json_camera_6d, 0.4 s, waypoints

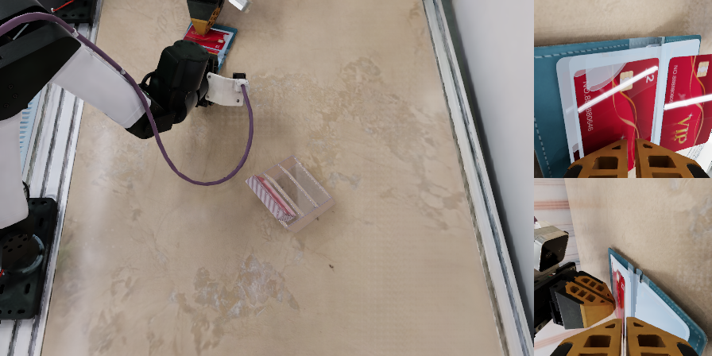R -108 -222 898, 25 -57 78, -14 78 61, 0. L -135 -308 963, -18 92 34, -18 31 -94, 0. Camera 753, 1 -44 -90
{"right": {"position": [-0.108, -0.222, 0.898], "rotation": [0.958, 0.264, -0.109, -0.144, 0.776, 0.614], "gripper": 0.000}, "left": {"position": [-0.135, -0.308, 0.963], "rotation": [0.967, 0.229, -0.108, -0.177, 0.306, -0.935], "gripper": 0.000}}

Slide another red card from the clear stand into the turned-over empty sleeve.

{"right": {"position": [-0.108, -0.219, 0.900], "rotation": [0.958, 0.264, -0.109, -0.144, 0.777, 0.613], "gripper": 0.000}, "left": {"position": [-0.134, -0.307, 0.970], "rotation": [0.963, 0.247, -0.111, -0.194, 0.345, -0.918], "gripper": 0.000}}
